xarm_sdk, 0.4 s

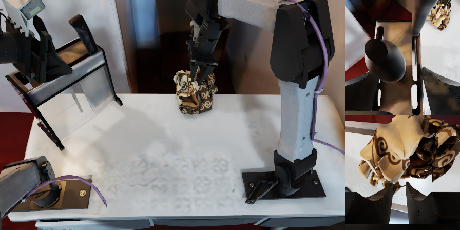R 311 -96 96, -5 20 -98, -1 -98 -20, 21. L 229 246 261, 61 -63 -47, -71 -71 2, 72. Camera -200 18 653, 56 -5 -82, -5 -100 3
right.set_servo_cartesian([311.1, -95.6, 96.3, -168.4, 3.0, -0.2])
right.set_gripper_position(206)
left.set_servo_cartesian([228.7, 245.9, 260.7, 177.6, -61.7, -43.1])
left.set_gripper_position(705)

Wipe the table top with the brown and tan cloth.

right.set_servo_cartesian([326.7, -102.6, 88.7, -170.2, 1.6, -0.3])
right.set_gripper_position(0)
left.set_servo_cartesian([228.8, 245.9, 261.0, 177.8, -61.8, -43.2])
left.set_gripper_position(569)
